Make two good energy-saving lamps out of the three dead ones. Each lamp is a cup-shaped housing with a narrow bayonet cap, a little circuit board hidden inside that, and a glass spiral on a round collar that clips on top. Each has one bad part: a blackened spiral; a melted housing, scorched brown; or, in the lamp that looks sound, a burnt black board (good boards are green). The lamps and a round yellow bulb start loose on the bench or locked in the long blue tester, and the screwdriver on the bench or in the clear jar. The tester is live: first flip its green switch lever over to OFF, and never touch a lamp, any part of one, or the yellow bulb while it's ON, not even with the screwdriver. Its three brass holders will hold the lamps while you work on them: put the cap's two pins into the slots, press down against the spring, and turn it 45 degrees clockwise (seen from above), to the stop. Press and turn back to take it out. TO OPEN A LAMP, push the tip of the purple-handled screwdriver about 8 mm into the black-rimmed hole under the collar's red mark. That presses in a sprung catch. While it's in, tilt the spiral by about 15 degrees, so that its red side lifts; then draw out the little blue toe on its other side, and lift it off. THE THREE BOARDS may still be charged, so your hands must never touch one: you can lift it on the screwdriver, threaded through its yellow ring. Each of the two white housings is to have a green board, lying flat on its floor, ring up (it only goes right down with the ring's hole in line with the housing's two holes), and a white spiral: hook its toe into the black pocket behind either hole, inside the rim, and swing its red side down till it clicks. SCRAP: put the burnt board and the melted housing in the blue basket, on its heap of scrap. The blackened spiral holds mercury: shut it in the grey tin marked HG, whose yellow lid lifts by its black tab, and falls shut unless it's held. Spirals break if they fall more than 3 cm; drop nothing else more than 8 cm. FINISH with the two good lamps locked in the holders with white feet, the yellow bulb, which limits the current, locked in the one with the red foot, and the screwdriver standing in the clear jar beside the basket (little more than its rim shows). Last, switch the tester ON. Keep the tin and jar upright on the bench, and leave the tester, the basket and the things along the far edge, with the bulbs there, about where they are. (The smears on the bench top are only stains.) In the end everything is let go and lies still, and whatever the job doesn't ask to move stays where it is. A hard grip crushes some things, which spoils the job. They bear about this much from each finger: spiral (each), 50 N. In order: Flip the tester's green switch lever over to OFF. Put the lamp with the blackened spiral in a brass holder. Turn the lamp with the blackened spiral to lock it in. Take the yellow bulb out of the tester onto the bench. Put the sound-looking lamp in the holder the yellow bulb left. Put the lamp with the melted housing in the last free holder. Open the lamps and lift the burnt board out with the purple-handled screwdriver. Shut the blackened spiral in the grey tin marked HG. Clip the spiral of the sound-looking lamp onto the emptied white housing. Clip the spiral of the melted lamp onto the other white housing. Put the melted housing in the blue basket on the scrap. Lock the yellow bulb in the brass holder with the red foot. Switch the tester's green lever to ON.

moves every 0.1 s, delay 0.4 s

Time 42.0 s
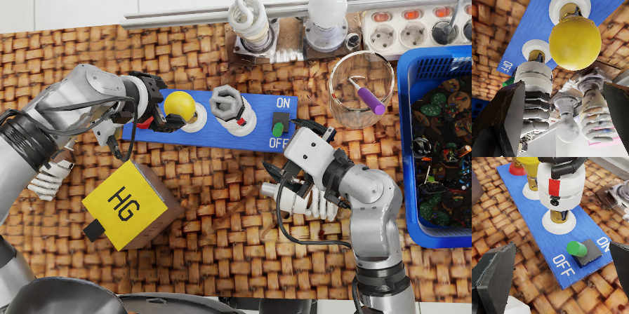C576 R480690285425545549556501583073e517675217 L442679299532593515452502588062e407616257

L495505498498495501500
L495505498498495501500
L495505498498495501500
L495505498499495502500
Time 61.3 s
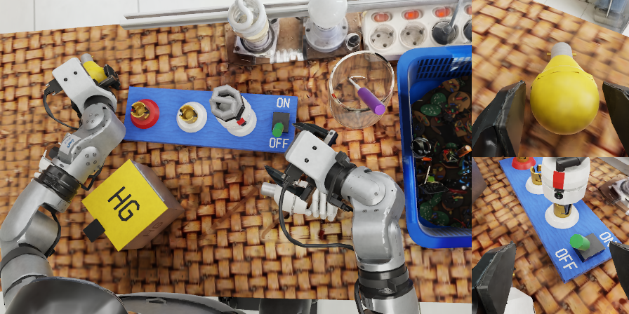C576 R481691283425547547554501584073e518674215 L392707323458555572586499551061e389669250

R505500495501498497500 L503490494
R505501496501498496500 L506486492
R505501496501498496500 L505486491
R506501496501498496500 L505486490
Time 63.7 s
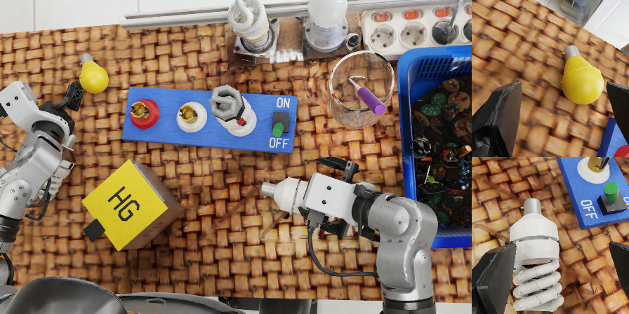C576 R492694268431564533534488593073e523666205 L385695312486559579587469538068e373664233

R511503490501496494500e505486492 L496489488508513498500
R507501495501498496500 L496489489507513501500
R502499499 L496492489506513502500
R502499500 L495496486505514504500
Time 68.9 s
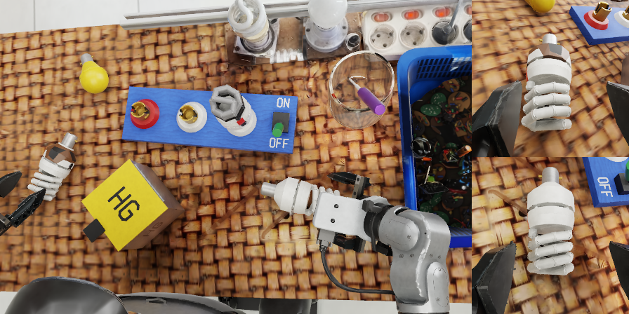C576 R497696262436572529525484596073e526659202 L373696272552545573586473456068e368652202

hold
R498505501 L502505502499501498500
R496511502 L504511504
R495515503501500500500 L504517504498500497500
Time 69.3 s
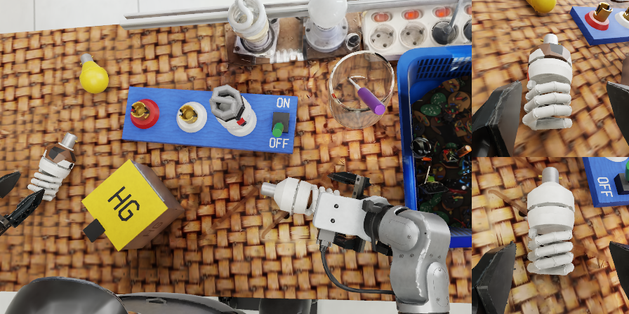C576 R497696262436572529525484596073e526660202 L372696272552545573586473456068e368652202

R496517503 L505520502497500497500
R497512502 L503516499497500498500
R497512502 L503517499497500499500
R497513502 L503517500
R497516502502500500500 L504519501498500499500
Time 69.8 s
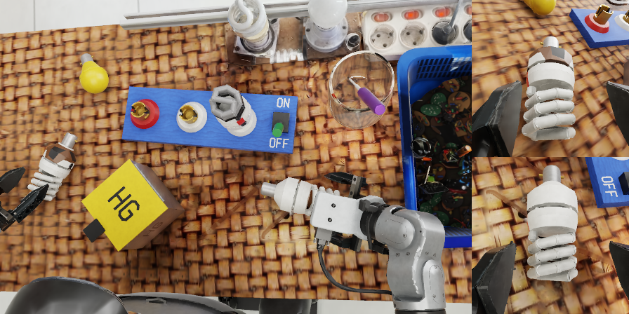C576 R496699263435571529525484596073e525661202 L373698274553542573585471455068e368654204

R497517502 L504520500
R497517502 L504521500
R496515502 L504519500
R497510501 L503514498
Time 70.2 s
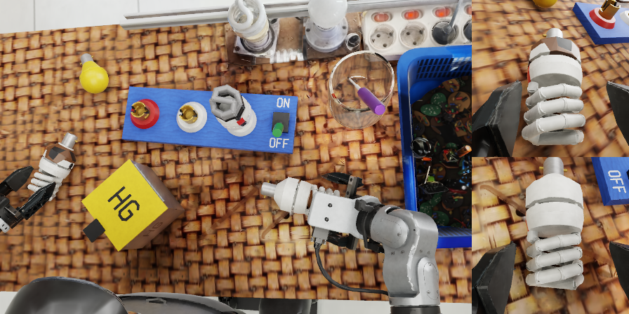C576 R495703263436571529525484595073e524663203 L374702275554542573584469456068e368658206

R498505501 L502508497
R499502501500500499467 L502504498499501500472
R499501501500500499467 L503503499500501500472
R498500501500499500479 L503502499500501500482
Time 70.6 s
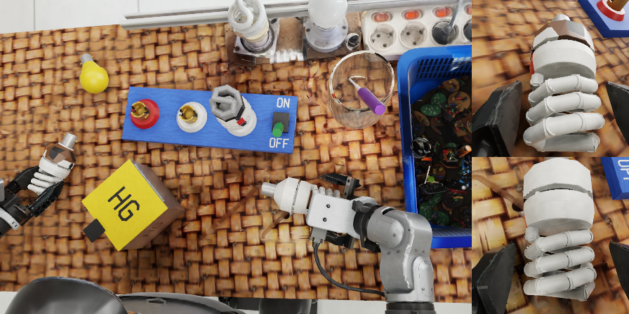C576 R494708263436570530526483595073e523666203 L375708276553543573584468457068e369662207

R498500501501499500489 L503502499500501500490
R498500501501499500489 L502502499499501500490
R499500500500500500489 L502502499499501500490
L501502499
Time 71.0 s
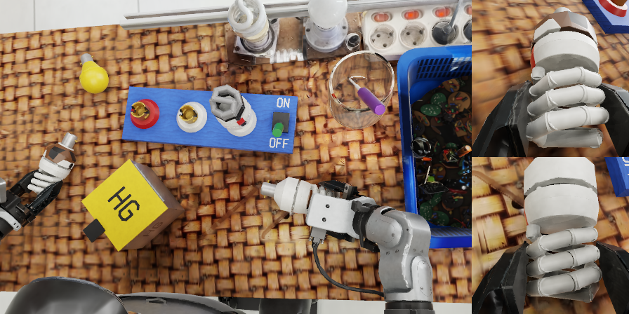C576 R494709263436571530526483595052e523666203 L375709276554543573584468457051e369663208

hold
R500489500 L501490499
R500478500 L500478499
R500468500 L500467502
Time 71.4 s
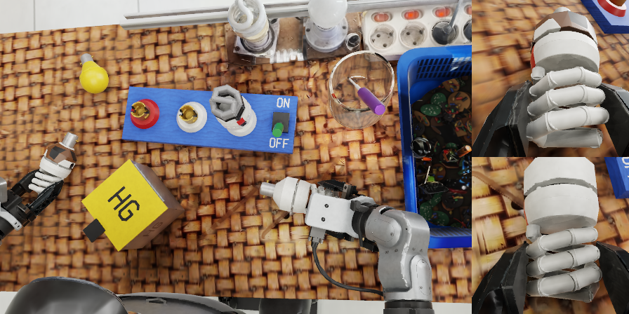C576 R494709263436571530525483595052e523666203 L375709276554543573584468456051e369663208

R499463502 L500458509505499499490
R499474502 L501467511506500499490
R500485502 L501478510506500499490
R500495501 L500487508505500499490
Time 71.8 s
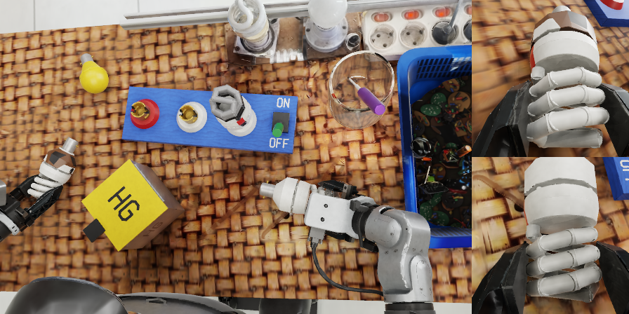C576 R494706263437572529525484595052e523665203 L375707273554547570584467457050e369660206

R501497501 L499491506504500499490
R501497500 L499492506503500500490
R501497500 L499493505
R500497500 L499494503
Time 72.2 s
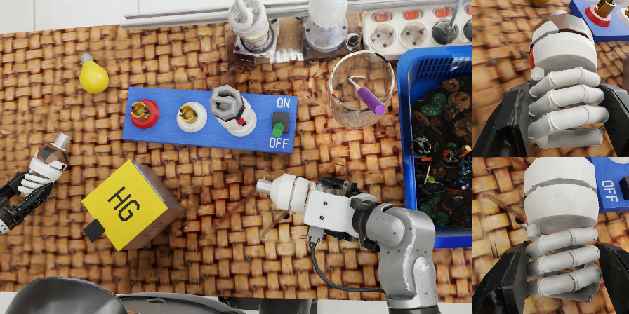C576 R494699263436571529525483595052e525662203 L375700274554546570584467457049e367654205

L499495503
L500497502
hold
hold
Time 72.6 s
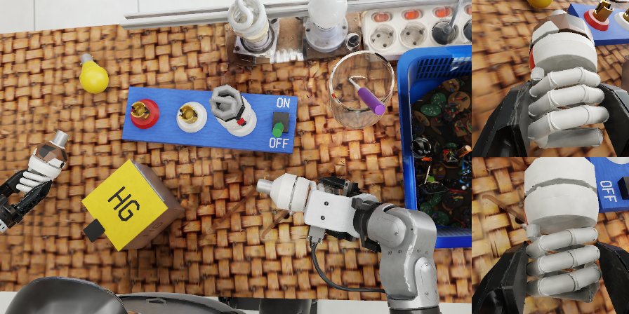C576 R494698264436571530525483595052e525662203 L375699275554544571584467456049e367654205

hold
hold
L507492511504506503490
L513484521508512507490
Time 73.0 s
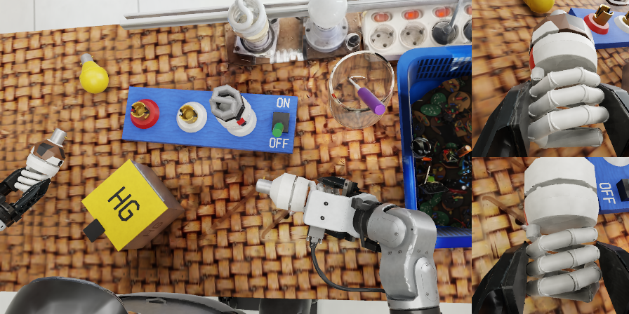C576 R494698264436571530525483595052e525661203 L375698276554544572584468456049e367654206

L517481526510517510490
L516484524510517512490
L515486522509516513490
L515488520509516514490
L515489518509515515490
L514491517509515516490
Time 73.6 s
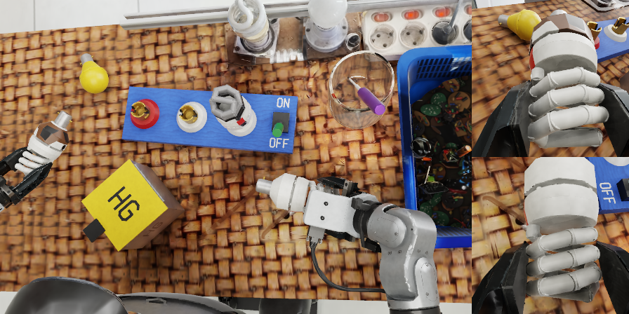C576 R494698264436571530525483595052e525661203 L380691284561540568578480441049e367654211

L513493515508514518490
L512493515508514518490
L512495512507513519490
L511495512507513518490
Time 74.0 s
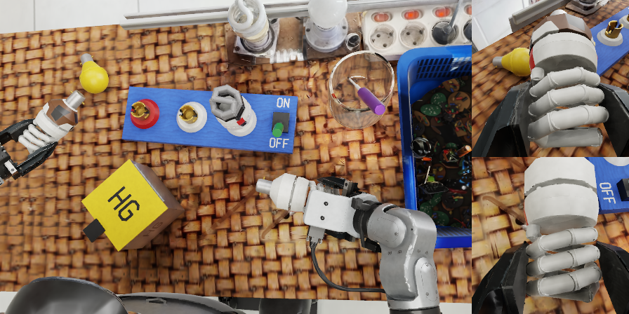C576 R494698264436571530525483595052e525661203 L386685292568541561567501426049e367654220

L511497509507513518490
L511496509507513518490
L507499505504508513490
L507499506504508513490
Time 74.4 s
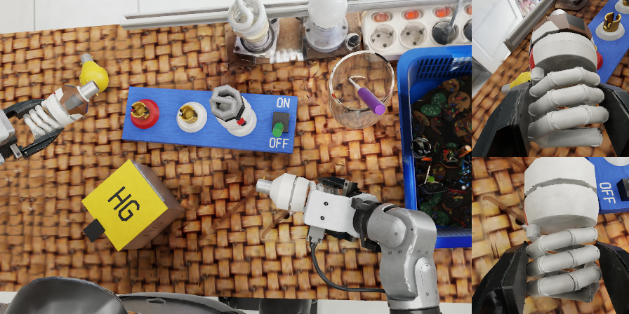C576 R494698264436571530525483595052e525661203 L391681298569548554550521416049e367654226

L509497506506510515490
L512494508508513518490
L512496506507514520490
L512497505506514520490
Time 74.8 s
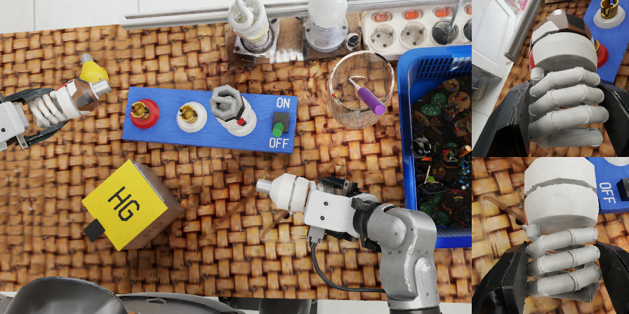C576 R494698264436571530525483595052e525661203 L394679301566557548533535412049e369653231

L512497505506513520490
L512498504506513519490
L512498504506513519490
L511498503506514520490
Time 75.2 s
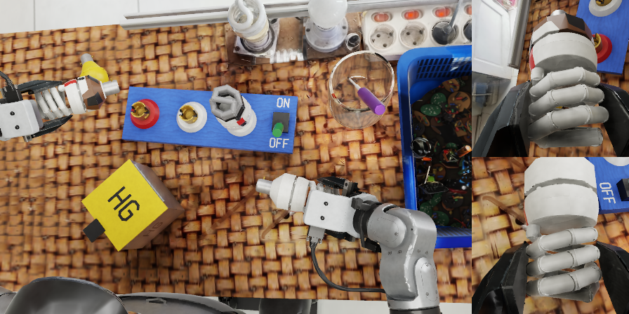C576 R494698264436571530525483595052e525661203 L398677303561567543511547412049e370652236

L511498503506514520490
L511498503506514520490
L511498503506514519490
L511497503506514519490
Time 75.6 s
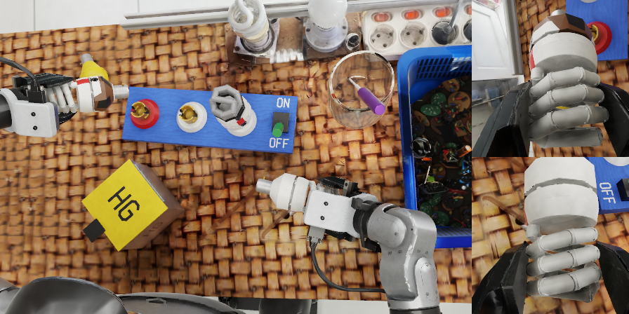C576 R494698264436571530525483595052e525661203 L402676304551577538485552416049e372651240

L511497502505514520490e507489512
L511497502505514520490e507487511
L510499501505514520490
L509501500504514519490
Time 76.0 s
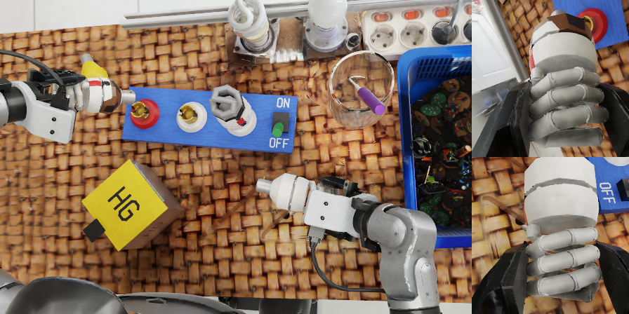C576 R494698264436571530525483595052e525661203 L405675304541584536462551423049e374649244

L511498501505514519490
L511496502505514519490
L511496502505514519490e510485510
L511496502505515519490e510483509
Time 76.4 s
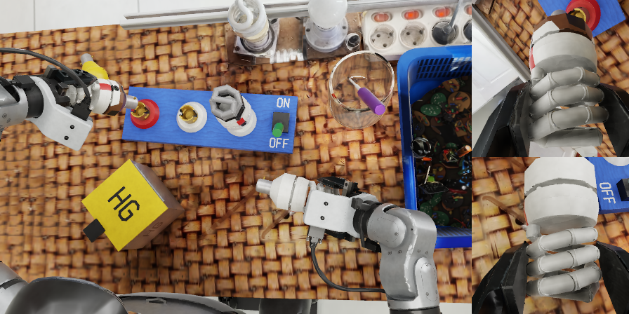C576 R494698264436571530525483595052e525661203 L409674304525591534435542436049e377645248

L508499501504513518490
L506502500502510513490
L507499501503509512490
L508495503504509511490
